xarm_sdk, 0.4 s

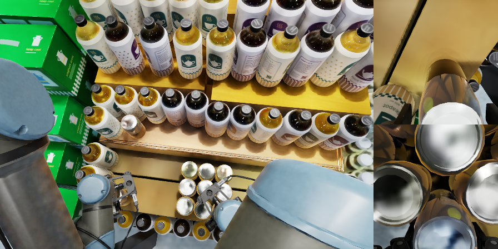R 255 -97 105, 1 0 -100, 71 -70 0, 63. L 250 304 97, -9 15 -98, -86 -51 0, 86. Camera 288 -30 950, 31 12 -94, 14 -99 -8
right.set_servo_cartesian([254.6, -97.2, 104.6, 180.0, -0.4, 45.4])
right.set_gripper_position(612)
left.set_servo_cartesian([250.0, 304.4, 97.0, -180.0, 10.0, -59.6])
left.set_gripper_position(833)

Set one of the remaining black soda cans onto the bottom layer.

right.set_servo_cartesian([255.5, -96.2, 101.6, 180.1, -0.5, 45.5])
right.set_gripper_position(737)
left.set_servo_cartesian([250.0, 301.2, 111.8, -180.1, 10.4, -59.8])
left.set_gripper_position(237)
